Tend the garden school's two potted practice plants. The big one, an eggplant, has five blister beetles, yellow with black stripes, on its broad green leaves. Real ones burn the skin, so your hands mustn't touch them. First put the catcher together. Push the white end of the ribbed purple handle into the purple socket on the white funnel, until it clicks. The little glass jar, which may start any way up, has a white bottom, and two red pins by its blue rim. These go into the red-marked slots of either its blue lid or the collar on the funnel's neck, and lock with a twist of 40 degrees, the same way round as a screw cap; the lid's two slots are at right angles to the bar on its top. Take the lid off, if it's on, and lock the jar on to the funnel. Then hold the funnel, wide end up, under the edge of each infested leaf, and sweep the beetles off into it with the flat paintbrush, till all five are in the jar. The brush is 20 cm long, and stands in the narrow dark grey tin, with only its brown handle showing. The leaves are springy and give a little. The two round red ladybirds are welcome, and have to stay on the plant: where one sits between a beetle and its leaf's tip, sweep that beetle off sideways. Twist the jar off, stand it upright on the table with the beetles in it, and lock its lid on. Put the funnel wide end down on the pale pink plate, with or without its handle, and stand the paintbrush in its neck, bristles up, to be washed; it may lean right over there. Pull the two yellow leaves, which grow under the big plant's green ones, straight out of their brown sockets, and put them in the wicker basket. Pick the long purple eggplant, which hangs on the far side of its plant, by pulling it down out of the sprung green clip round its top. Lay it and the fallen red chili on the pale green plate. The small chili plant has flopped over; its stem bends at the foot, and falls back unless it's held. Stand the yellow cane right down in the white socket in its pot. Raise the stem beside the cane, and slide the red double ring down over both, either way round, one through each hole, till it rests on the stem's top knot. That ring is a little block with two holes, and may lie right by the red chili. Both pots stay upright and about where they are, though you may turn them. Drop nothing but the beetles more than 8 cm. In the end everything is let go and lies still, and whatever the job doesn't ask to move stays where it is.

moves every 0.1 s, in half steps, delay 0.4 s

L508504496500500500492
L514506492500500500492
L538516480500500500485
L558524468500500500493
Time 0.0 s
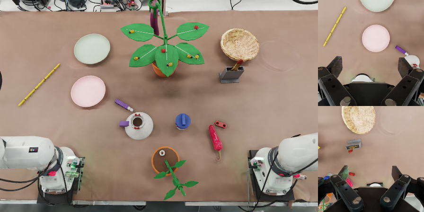C570 R630636402502600493600497491086e631595292 L385630391498600497600502504085e371592283

L576530457502500500486
L586534449504498498493
L584532441504498498493
L582532437506498498492
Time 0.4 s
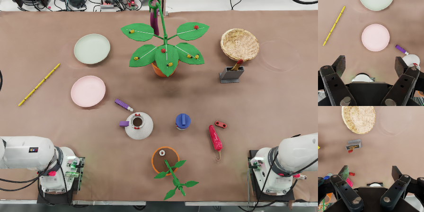C570 R630636402502600493600497491086e631595292 L387631391497600496600503504074e371592283

L578532437506498498492
L580532437506498496493
L556524452504496496500
L556524454504496496493
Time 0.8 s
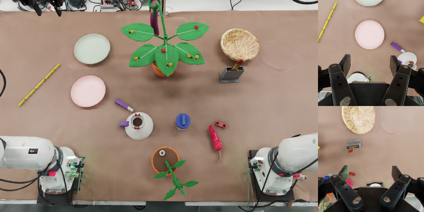C570 R630636402502600493600497491086e631595292 L398636387497600495600503503063e373592280

L560526454504496496493
L572530449504496496493
L558522456506498498500
L560524454506498498500
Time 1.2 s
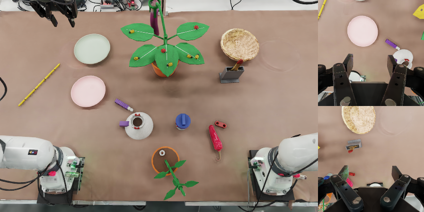C570 R630636402502600493600497491086e631595292 L410641380497600495600504502055e374592274

L560524452506498496500
L568530448504496496500
L552522458504496496500
L554526456504496496500
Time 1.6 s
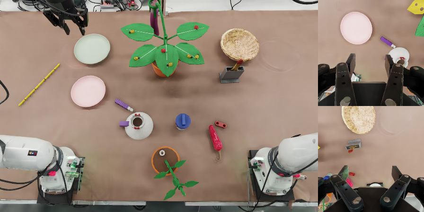C570 R630636402502600493600497491086e631595292 L419645375497600495600503502048e374592271

L558530454504498496500
L566536450506498496500
L550528458506498496500
L552530456506496498500
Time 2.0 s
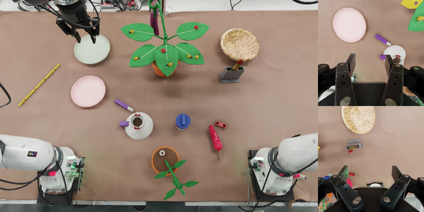C570 R630636402502600493600497491086e631595292 L429650369497600496600503501048e375592269

L552532454504496496500
L562538450504496496500
L546530458504496496500
L550532458504498496500
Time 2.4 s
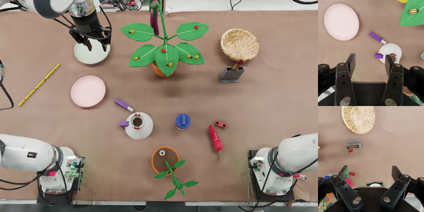C570 R630636402502600493600497491086e631595292 L438656364497600496600503501048e376592267

L552534458504498496500
L562540454504496496500
L548530462504496496500
L552534460
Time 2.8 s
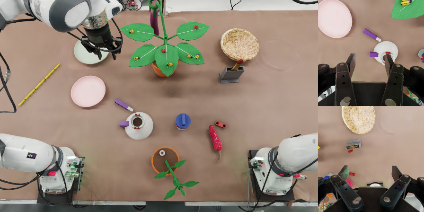C570 R630636402502600493600497491086e631595292 L446662358497600496600503501048e376592266

L558538460
L568544458
L554536466
L560538466
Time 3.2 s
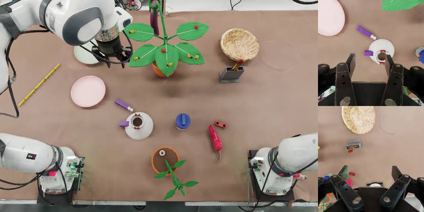C570 R630636402502600493600497491086e631595292 L453667353497600497600503500048e377592265

L564542466500498496500
L576548463
L562540470
L564544470
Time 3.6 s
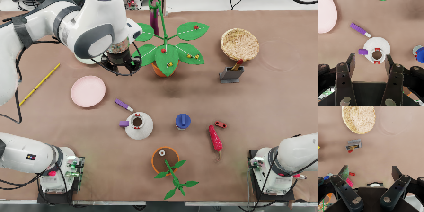C570 R630636402502600493600497491086e631595292 L461673347497600499600503501048e378592265

L564548474
L572554471500500498500
L556544480
L558548484
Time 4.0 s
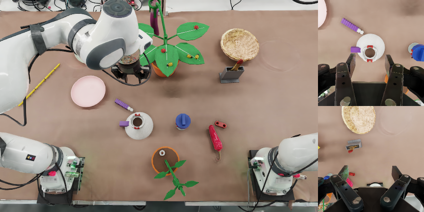C570 R630636402502600493600497491086e631595292 L469679341498600499600502500048e380592267

L560550486
L570556483
L560542488
L566546486
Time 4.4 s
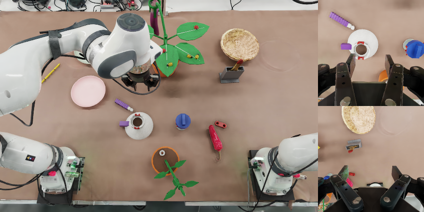C570 R630636402502600493600497491086e631595292 L478686336499600498600501500048e382593272

L570546487
L580552487502500498500
L568540490
L572544487
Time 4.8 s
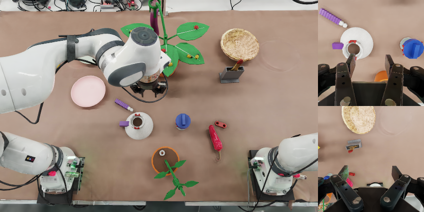C570 R630636402502600493600497491086e631595292 L485693332498600498600502500048e385593278

L576546487
L584552485
L570540487
L574546485
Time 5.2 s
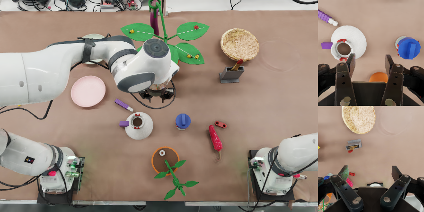C570 R630636402502600493600497491086e631595292 L492701329498600499600502500048e389595286

L576548487
L584554487
L570542491
L574548489502500496500
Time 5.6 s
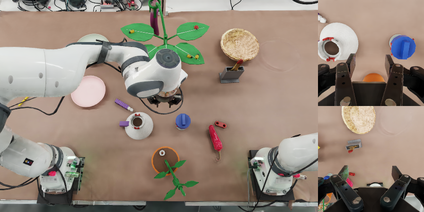C570 R630636402502600493600497491086e631595292 L500708326498600499600502499048e394599294

L574548491
L574548491
L566540492
L560536494
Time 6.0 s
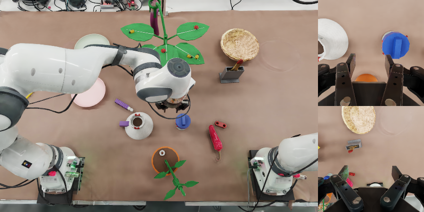C570 R630636402502600493600497491086e631595292 L509715322498600499600501499048e400604301

L554530500
L548524504
L544520506
L540516506
